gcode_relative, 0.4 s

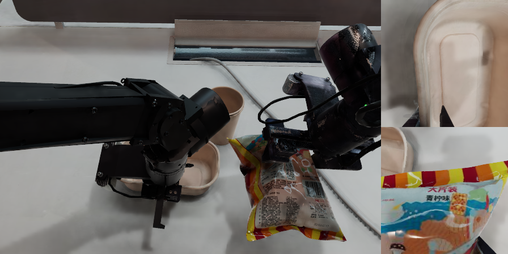R 310 -140 139, 25 36 -90, 16 -93 -33, 74. L 328 53 47, 32 11 -94, 95 -8 31, 13. Camera -51 -3 599, 68 2 -73, 3 -100 0

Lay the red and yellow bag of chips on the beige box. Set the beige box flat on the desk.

T1 G91 G1 X0.3 Y-0.4 Z0.4 A0.4 B0.2 C1.7 S69.8
T2 G91 G1 X-0.6 Y0.2 Z-0.5 A-0.1 B0.0 C-0.3 S27.8
